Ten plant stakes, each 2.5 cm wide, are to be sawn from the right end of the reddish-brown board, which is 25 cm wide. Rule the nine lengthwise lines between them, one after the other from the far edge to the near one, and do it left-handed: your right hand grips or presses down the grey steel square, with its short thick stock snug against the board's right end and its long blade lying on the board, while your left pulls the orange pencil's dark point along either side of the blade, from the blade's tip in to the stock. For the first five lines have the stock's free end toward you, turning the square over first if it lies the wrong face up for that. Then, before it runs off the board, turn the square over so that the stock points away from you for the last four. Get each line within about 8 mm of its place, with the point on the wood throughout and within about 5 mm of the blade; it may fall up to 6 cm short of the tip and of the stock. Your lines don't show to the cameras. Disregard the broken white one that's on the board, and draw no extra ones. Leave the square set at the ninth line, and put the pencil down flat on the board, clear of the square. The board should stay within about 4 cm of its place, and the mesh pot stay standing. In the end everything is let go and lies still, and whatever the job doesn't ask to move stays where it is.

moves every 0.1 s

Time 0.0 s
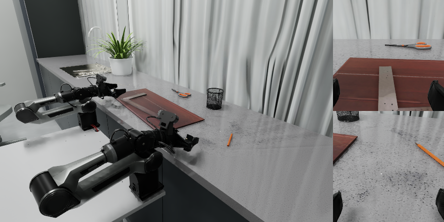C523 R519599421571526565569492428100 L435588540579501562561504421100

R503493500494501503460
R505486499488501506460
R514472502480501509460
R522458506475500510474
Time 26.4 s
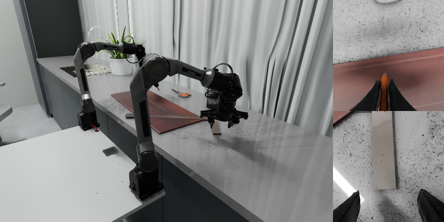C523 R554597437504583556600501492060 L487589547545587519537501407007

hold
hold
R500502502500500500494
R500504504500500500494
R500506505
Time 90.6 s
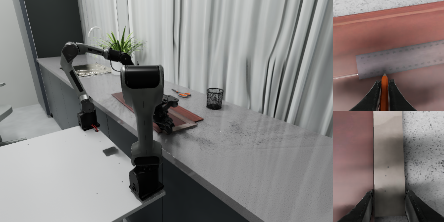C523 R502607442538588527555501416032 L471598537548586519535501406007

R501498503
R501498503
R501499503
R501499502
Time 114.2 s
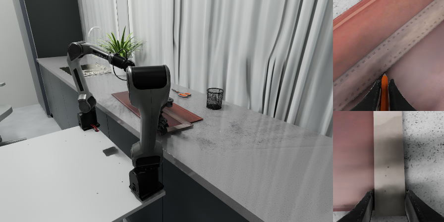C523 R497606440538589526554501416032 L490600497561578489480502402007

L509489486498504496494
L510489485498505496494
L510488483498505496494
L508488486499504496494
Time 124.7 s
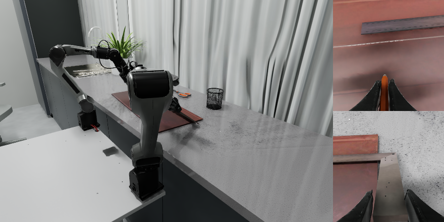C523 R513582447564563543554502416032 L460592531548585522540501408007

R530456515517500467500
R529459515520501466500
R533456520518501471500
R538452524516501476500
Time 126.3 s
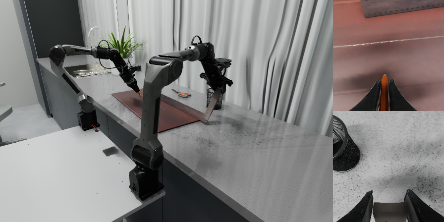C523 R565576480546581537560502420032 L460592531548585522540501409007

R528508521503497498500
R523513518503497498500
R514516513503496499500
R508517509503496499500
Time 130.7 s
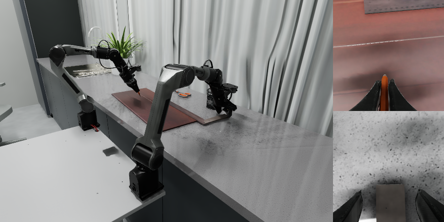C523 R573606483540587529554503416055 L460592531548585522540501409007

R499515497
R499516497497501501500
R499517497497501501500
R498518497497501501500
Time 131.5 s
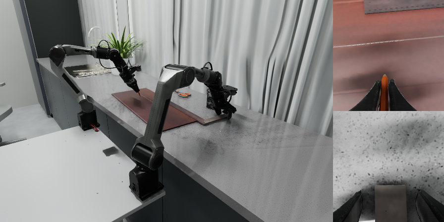C523 R573608483541586529554503416055 L460592531548585522540501409007

R499512496497500502500
R499512496497501501500
R499510496497501501500
R499509497497501501500
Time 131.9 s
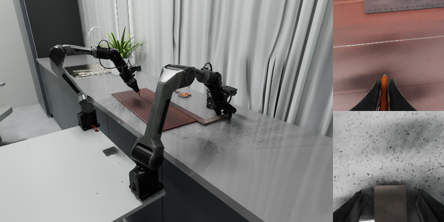C523 R573609483541587529554502416055 L460592531548585522540501409007

R498509497
R498508497
R500500500500500500500
hold
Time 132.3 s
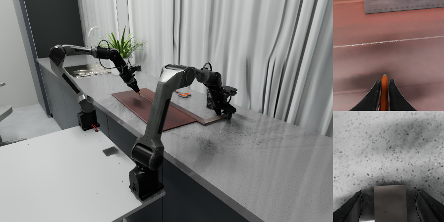C523 R573609483541587528553502415055 L460592531548585522540501409007

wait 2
R499499499
R498497499499500502500
R497496498
R496496497
R496498498
R496500498
R496501498
R496503498
R496504498
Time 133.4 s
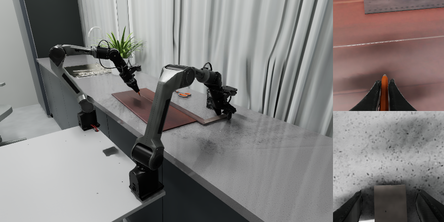C523 R573609483541587528553502415055 L460592531548585522540501409007

R496506498
R496507498
R496509498
R500500500500500500500
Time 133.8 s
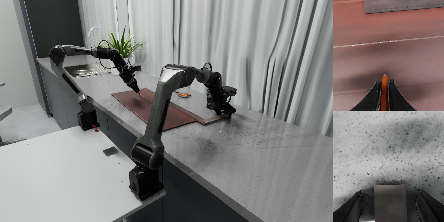C523 R573609483541586529553502415055 L460592531548585522540501409007

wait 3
R498498498499500501500
R496494497498500503500
R497495497498500503500
R497495498
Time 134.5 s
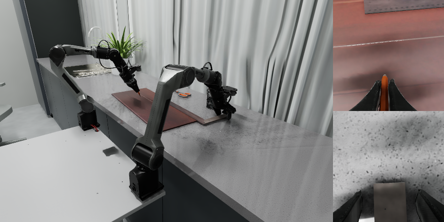C523 R572609482540588527553502415055 L460592531548585522540501409007

R498495499
R499495499
R499495499
R499495499
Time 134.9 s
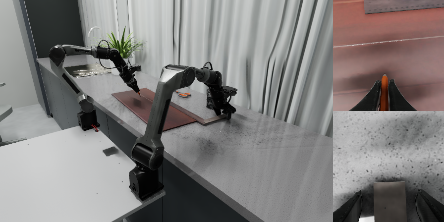C523 R572609482539588527553502415055 L460592531548585522540501409007

R499495499
R500495500
R500495500
R500496500
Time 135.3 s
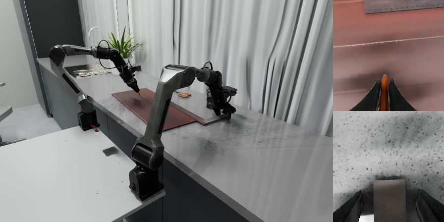C523 R571609482538589526553502415055 L460592531548585522540501409007

R501496501
R501496501
R501496501
R501497501
R501496501
R501496501
R501497501
R501497501
R501498501
R501498501
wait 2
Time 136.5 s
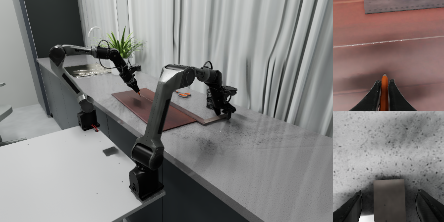C523 R571608482539588526553502415055 L460592531548585522540501409007

R500500501500499499460
R499502501500499500460
R499502501500499500460
R499502500500499500469
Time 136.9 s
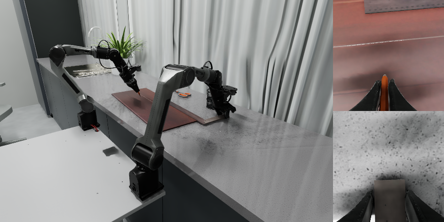C523 R571608482539588527553502415032 L460592531548585522540501409007

R499492502503499497469
R500483503505499495469
R489486497505500496490
R478489492504500497490
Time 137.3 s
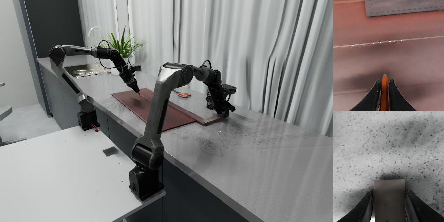C523 R570606480541587529554502416032 L460592531548585522540501409007

R469495488503500498490
R465500487
R465501487502500500490
R465502487
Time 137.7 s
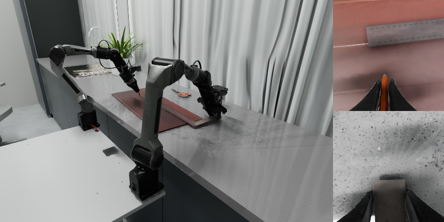C523 R558606474541587529555502417032 L460592531548585522540501409007

R466501486
R466500485
R478500492
R490501498
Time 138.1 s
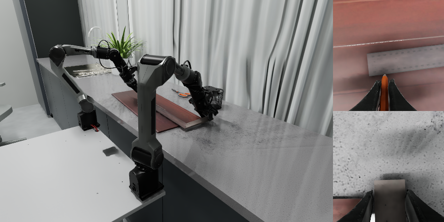C523 R548605469541586530555503417032 L460592531548585522540501409007

R498502503
R500503504
R499504504
R499504504
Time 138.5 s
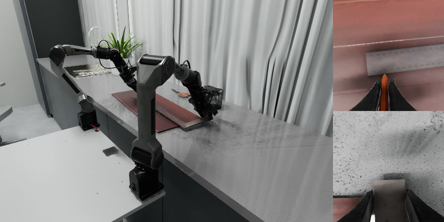C523 R548604469542586531555503416032 L460592531548585522540501409007

R499504503
R500504502
R500504501
R500504500
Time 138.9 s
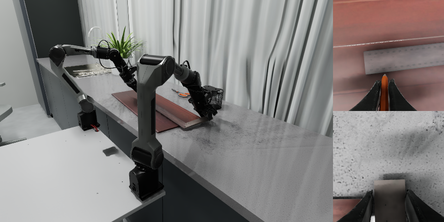C523 R548605470542585531555504416032 L460592531547585522540501409007

R500503500
hold
hold
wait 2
R498501501500501499490 L500506500
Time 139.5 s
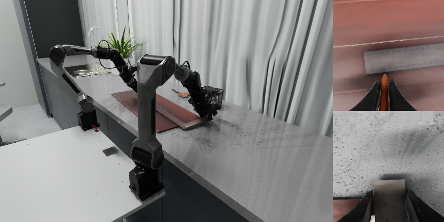C523 R548605470542586531554503416032 L460592531547585522540501409007

R495503503 L499512501
R496502502 L500516501
R498501501 L501517501
R500502500499501499490 L502510501
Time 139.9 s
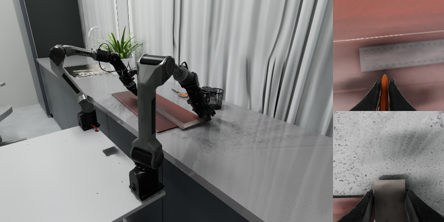C523 R547606471543585530554503416032 L459597531547586521540501409007

R501504499 L502505501
R500504499 L502501501
R501504499 L502500501
R501504499 L502501501
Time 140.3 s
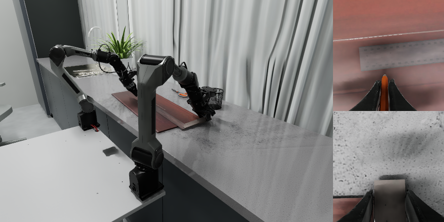C523 R547606471544585530554502416032 L459598531547585522541501409007

R500504499 L502501501
R500504499
R501504499
R500504499
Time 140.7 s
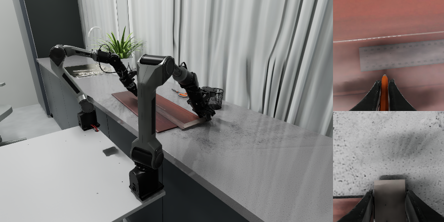C523 R547606471544585530553502415032 L460598532548585522541501409007

R500503500
R500503500
R500502500
hold
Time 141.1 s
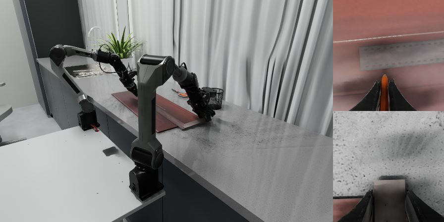C523 R547606470544585529553502415032 L460598532547585522541501409007

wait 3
R499500501
R498500502
R498500504
R497499505
R498499504
R498499503
R498499502
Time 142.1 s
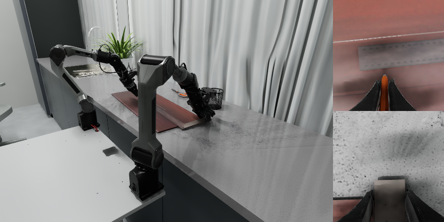C523 R547607471544585529553502415032 L460598532547585522540501409007

R498499502
R498499502
R498499502
hold
hold
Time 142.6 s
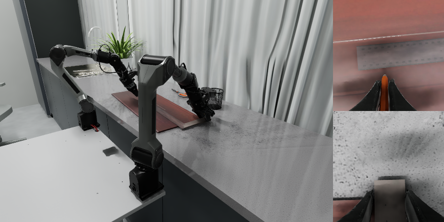C523 R547607472544585529553502415032 L460598532547585522540501409007

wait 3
L502501500
L504503501
L503505501
L502505500
L501504500
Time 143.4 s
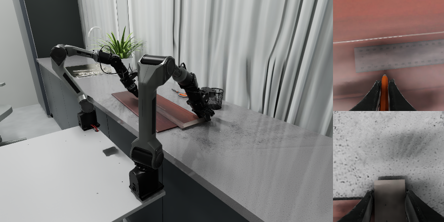C523 R547607472544585529553502415032 L461600532547585522540501408007

hold
hold
hold
hold
L499502500500499502494
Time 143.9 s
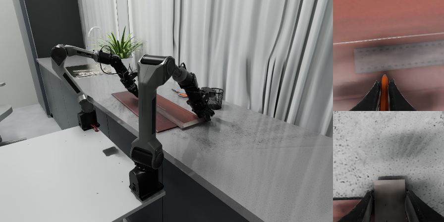C523 R547607472544585529553502415032 L461600532548585522540501409007

L499503501
L501502497499500501494
L503502494500502501494
L505501491500504501494
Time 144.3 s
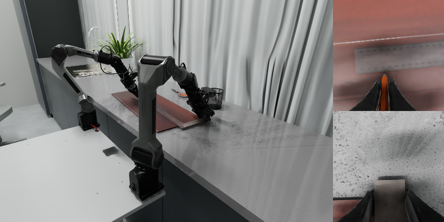C523 R547607472544585529553502415032 L461600532548585522540502409007

L507501488499504500494
L506501489499503500494
L507501488499503500494
L507501487499504500494
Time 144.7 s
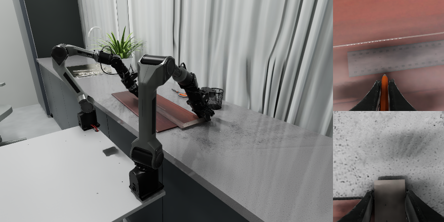C523 R547607472544585529553502415032 L463600530549585522537502407007

L507500486499504500494
L508500485498504499494
L506500488498503499494
L506500488499503500494
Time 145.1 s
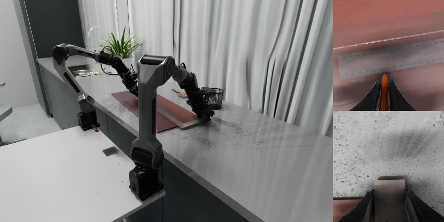C523 R547607472544585529553502415032 L465600527550584520534502406007

L507500486499504499494
L508500485499504499494
L508500485499505499494
L505500489499503500494
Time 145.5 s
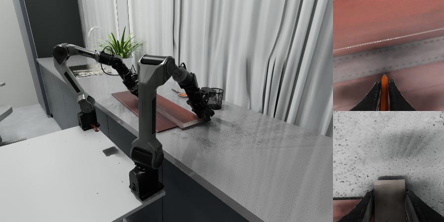C523 R547607472544585529553502415032 L466600524551584518531502405007

L506499488499503499494
L506499487499504499494
L507499485499504499494
L507499485499504499494
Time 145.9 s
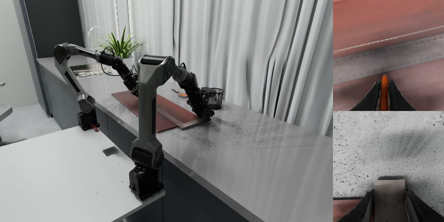C523 R547607472544585529553502415032 L468600521552584516527502404007

L506499488499503500494
L506499488499503499494
L506499488499504499494
L507499486499504499494
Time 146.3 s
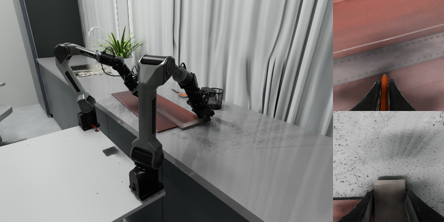C523 R547607472544585529553502415032 L470600519553583515525502403007

L507499486500504499494
L506499487499503499494
L506499488499503499494
L507498487499504499494
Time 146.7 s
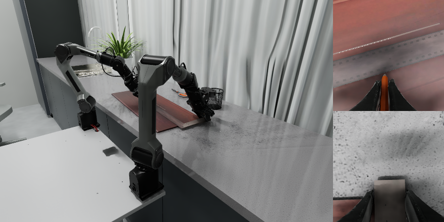C523 R547607472544585529553502415032 L471600516554583514522502402007

L508498485499504499494
L508498484499504499494
L506498487499503499494
L506498488499503499494
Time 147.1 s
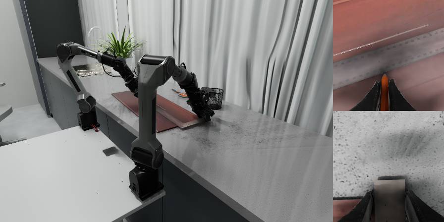C523 R547607472544585529553502415032 L473600513555583512519501402007

L506498487499503498494
L507498485500504498494
L508498485500504498494
L505498489500503499494
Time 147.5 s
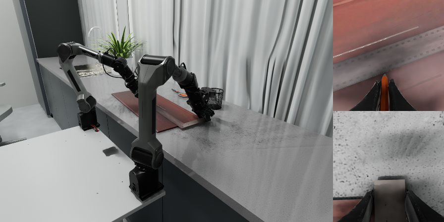C523 R547607472544585529553502415032 L475600510556582510516502401007

L505498489
L507498487499503499494
L508497485499504498494
L508497484499504498494
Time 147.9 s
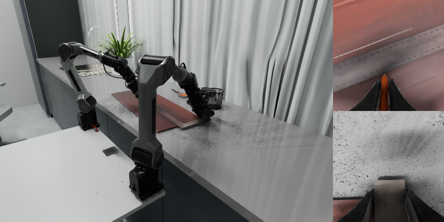C523 R547607471544585529553502415032 L476600507557582509514502401007

L506497487499503498494
L506498487499503499494
L506497487499503499494
L507497485500504498494
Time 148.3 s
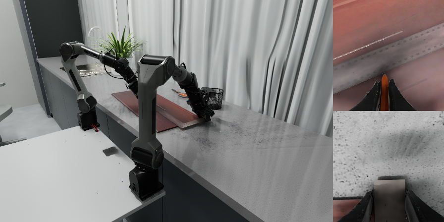C523 R547607471544585529553502415032 L478600505557581508511501401007

L507497484500504498494
L505497488499503498494
L505497488499503499494
L506497487499503498494
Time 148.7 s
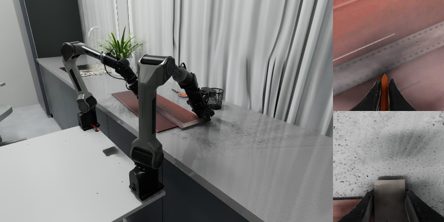C523 R547607471544585529553502415032 L480600502558581506509501400007

L508496484499504498494
L508496484499504498494
L506496487499503498494
L506497487499502498494
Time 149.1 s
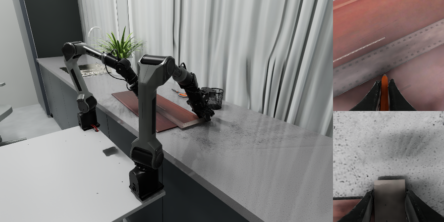C523 R547607471544585529553502415032 L481600499559581505506501400007

L506496486499503498494
L507496485499503498494
L508496484500504498494
L506496487499503498494
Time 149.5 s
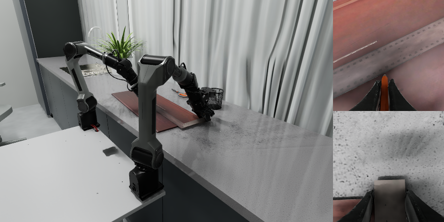C523 R547607472544585529553502415032 L483600496560580504504501400007

L506496487499503498494
L506495486499503498494
L508495483499503497494
L508495483499503497494
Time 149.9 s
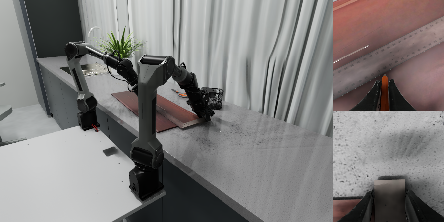C523 R547607472544585529553502415032 L485600493560580502503501400007

L506495487499503498494
L505495487499503498494
L506495486499503497494
L507495484499503497494
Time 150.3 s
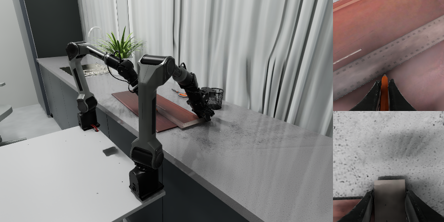C523 R547607472544585529553502415032 L487600491561579501501501400007

L507494484499503497494
L506494487499503498494
L505494487500503498494
L506494486500503497494
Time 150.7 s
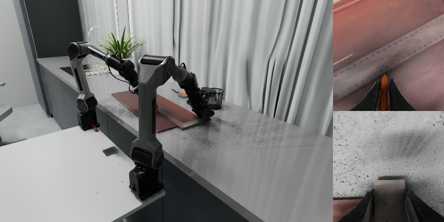C523 R547607472544585529553502415032 L488600488562579500499501400007

L507494484499503497494
L507493484499503497494
L505494487499503498494
L505493487499503497494
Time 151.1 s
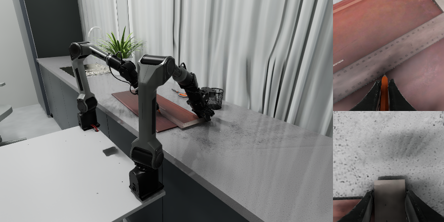C523 R547607472544585529553502415032 L490600485562578499498501400007

L505493487499503497494
L507493484499503497494
L507492483499503497494
L505493487499502497494
